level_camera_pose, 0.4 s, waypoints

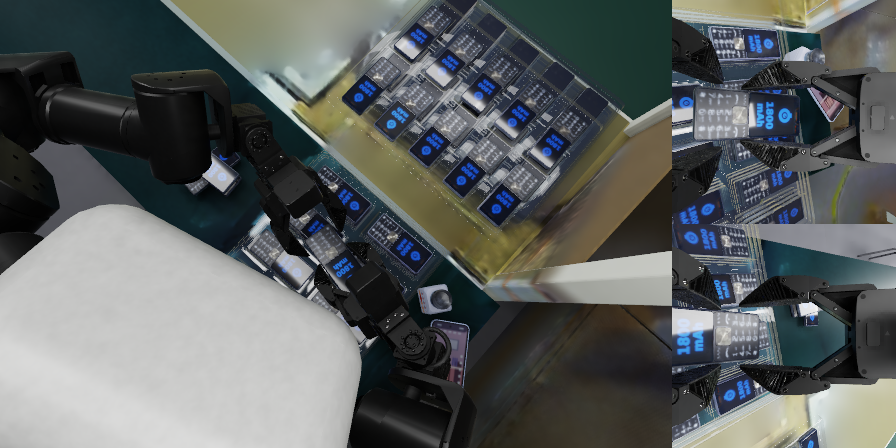R -1 717 67, -44 68 59, 80 0 60, 55. L -22 715 94, 39 76 -52, -80 0 -60, 64. Camera 891, 0 99 17, 100 0 0
R500679267456568559580500560055 L494679274539576448420500440064

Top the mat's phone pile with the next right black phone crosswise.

R500679267456568559580500560040 L495680273539576448420500440062
